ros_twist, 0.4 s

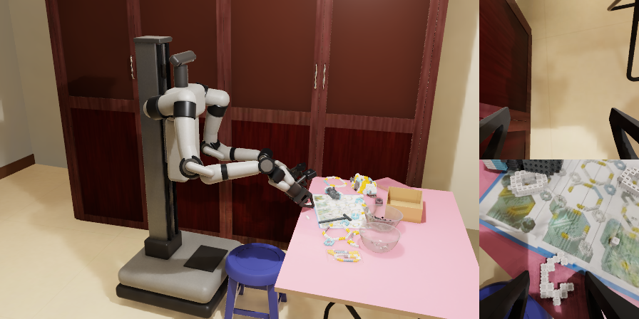R 621 -85 15, 51 49 -70, 69 -72 0, 49. L 518 279 -88, 73 14 -67, 1 -98 -20, 89. Base. Camera 938 -1772 820, -32 88 -34, 94 34 0

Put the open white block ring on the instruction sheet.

right_twist: {linear: {x: 0.000, y: 0.000, z: -0.002}, angular: {x: 0.00, y: 0.00, z: 0.00}}
right_gripper: {position: 0.021}
left_twist: {linear: {x: 0.000, y: 0.000, z: 0.000}, angular: {x: 0.00, y: 0.00, z: 0.00}}
left_gripper: {position: 0.089}
cmd_vel: {linear: {x: 0.000, y: 0.000}, angular: {z: 0.000}}
